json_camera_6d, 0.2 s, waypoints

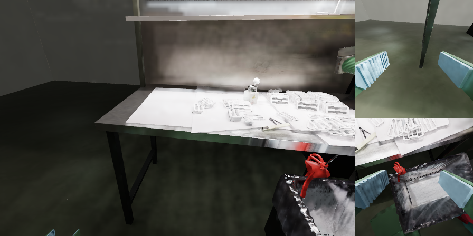R 504 21 389, 22 60 77, 89 20 -41, 86. L -399 412 595, 1 -11 99, 100 -2 -1, 86. Base. Head 0 26. Camera 332, 0 -89 -45
{"right": {"position": [0.504, 0.021, 0.389], "rotation": [0.400, -0.773, 0.493, 0.890, 0.199, -0.410], "gripper": 0.086}, "left": {"position": [-0.399, 0.412, 0.595], "rotation": [-0.024, -0.994, -0.111, 1.000, -0.023, -0.009], "gripper": 0.086}, "base": [0.000, 0.000, 0.000], "head": [0.000, 0.460]}

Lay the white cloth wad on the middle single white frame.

{"right": {"position": [0.503, 0.021, 0.389], "rotation": [0.392, -0.776, 0.493, 0.894, 0.194, -0.404], "gripper": 0.086}, "left": {"position": [-0.399, 0.412, 0.595], "rotation": [-0.026, -0.994, -0.110, 1.000, -0.025, -0.009], "gripper": 0.086}, "base": [0.010, -0.003, 0.015], "head": [0.000, 0.459]}
